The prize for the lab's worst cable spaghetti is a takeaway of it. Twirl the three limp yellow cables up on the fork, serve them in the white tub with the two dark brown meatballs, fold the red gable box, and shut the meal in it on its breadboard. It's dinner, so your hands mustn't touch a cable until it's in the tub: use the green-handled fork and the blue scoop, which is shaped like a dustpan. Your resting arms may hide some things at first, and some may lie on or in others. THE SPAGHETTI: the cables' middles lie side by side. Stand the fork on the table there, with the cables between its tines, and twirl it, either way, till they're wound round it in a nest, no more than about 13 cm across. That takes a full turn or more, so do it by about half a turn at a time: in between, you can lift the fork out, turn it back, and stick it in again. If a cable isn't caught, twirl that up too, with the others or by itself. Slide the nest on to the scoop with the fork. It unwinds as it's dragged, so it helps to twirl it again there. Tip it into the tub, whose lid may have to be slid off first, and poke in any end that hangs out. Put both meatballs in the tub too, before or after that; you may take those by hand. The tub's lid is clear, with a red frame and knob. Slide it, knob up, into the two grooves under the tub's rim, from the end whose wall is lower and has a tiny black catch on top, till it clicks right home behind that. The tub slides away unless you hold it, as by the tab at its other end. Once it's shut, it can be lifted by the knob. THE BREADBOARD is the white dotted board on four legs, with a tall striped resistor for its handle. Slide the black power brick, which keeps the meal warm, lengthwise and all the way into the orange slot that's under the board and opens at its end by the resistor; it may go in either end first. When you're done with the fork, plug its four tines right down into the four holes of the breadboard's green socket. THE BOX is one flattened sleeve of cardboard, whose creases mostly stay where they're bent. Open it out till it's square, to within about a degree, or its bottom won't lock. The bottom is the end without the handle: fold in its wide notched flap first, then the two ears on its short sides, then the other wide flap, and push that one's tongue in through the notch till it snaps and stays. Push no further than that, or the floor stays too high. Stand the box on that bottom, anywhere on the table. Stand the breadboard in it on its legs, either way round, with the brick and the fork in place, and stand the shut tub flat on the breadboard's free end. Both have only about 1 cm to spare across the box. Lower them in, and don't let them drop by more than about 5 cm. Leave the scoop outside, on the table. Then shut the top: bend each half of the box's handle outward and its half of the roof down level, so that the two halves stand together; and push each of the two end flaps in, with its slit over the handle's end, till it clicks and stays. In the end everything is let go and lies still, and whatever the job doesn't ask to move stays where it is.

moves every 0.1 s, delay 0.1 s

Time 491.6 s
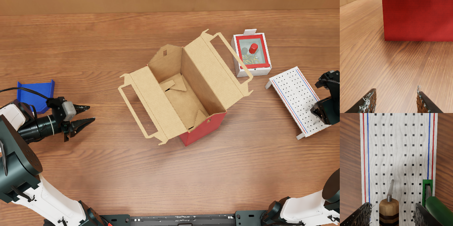C571 R610701322485594529591501542026 L442706319584534542545499411039

R498502500500500501485
R498502500500500501485
R499502500500500501485
R500484502501500499490
R501467504503500498490
R502452505504500498490
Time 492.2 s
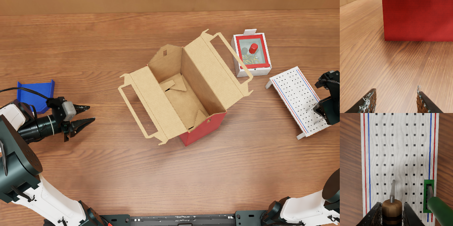C571 R609701321484595528591503542016 L442706319584534542545499411039

R504441509506500496490
R503436513509499496490
R499436513509499497490
R491435514510498500490
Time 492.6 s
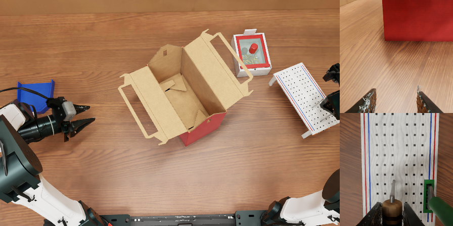C571 R609687321484595527591504541016 L442706319584534542545499411039

R484433516513497502490
R476433520515496504490
R471434522516495505490
R467435522516495506490
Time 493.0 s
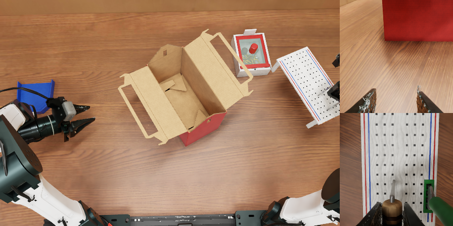C571 R605672324481593531590503543016 L442706319584534542545499411039

R467436522516495507490
R466437520516495508490
R465436519516495508490
R458440510515496506490
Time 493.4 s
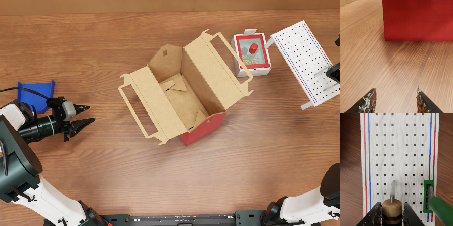C571 R597655329475588540588503547016 L442706319584534542545499411039

R452445503514497503490
R446462494508498503490
R443472486505500502490
R445475481504501500490
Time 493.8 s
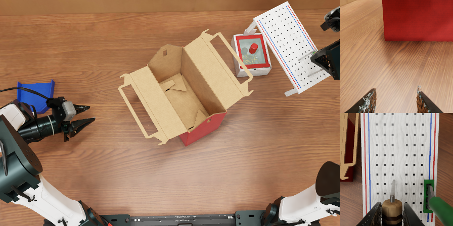C571 R582647332470585544586503552016 L442706319584534542545499411039

R447478481503503499490
R451480484503504499490
R453482485503505499490
R454480487503505499490
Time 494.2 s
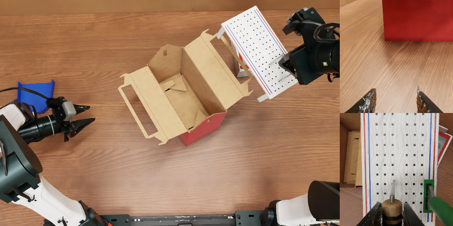C571 R563644328470586541584503554016 L442706319584534542545499411039

R455478489504505499490
R455477490504506499490
R456478491504506499490
R456483492502506500490
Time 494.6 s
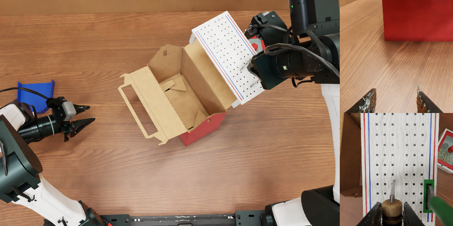C571 R544642324472588539584503555016 L442706319584534542545499411039

R458486493502507499490
R463488493502507499490
R468488493503506499490
R476491495503506499490
